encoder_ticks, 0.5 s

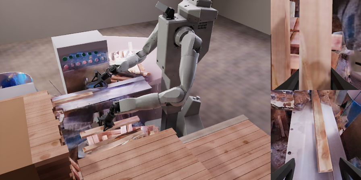R joints -25 -23 43 95 -49 -39 -48, 694 -81 146, 85 -6 -52, 5 -98 18, 67. L joints 38 45 -57 -73 101 35 -31, 700 304 -6, 46 -13 -88, 16 -96 23, 42. Torso joints -237. Base. Head 3 58. Camera 868 1634 1240, -25 -79 -56, -95 30 0
1767,1787,2532,3133,1492,1605,1497,67,2482,2556,1404,1221,3197,2444,1697,42,-237,0,0,2048,2078,2704

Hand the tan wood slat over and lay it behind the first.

1925,1847,2528,3240,1614,1661,1476,68,2539,2472,1398,1162,3176,2411,1550,0,-237,0,0,2048,2077,2704
